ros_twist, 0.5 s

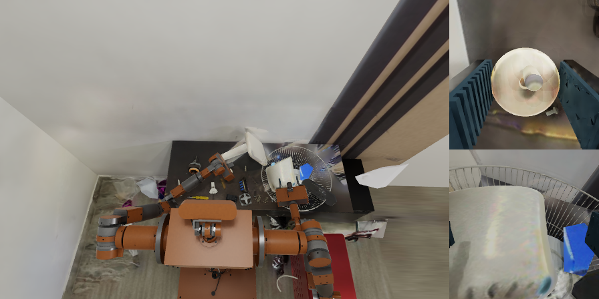R 384 -401 150, 93 -3 -37, 9 -96 28, 88. L 466 -60 60, 17 -29 -94, -86 -51 0, 40. Camera -107 -49 1444, 46 1 -89, 3 -100 0

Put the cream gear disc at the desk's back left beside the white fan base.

right_twist: {linear: {x: 0.000, y: 0.000, z: 0.000}, angular: {x: 0.00, y: 0.00, z: 0.00}}
right_gripper: {position: 0.088}
left_twist: {linear: {x: 0.089, y: 0.110, z: 0.088}, angular: {x: -0.01, y: 0.00, z: 0.22}}
left_gripper: {position: 0.000}
